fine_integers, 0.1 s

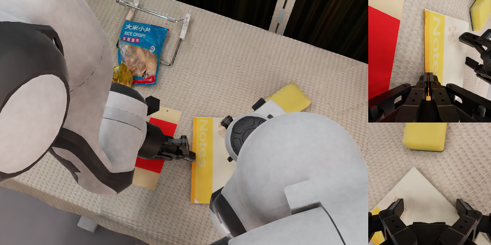R 450 1 17, 37 1 -93, -41 -90 -17, 85. L 369 115 22, 24 -67 -70, 23 -66 71, 1. Camera 94 15 837, 39 16 -91, 37 -93 0
44998,71,1746,-29188,6824,-5576,8500,36917,11508,2188,23176,3992,1727,133

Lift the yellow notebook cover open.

44044,1792,3949,-29420,6128,-4184,8490,36805,11367,1689,23265,3965,1625,8
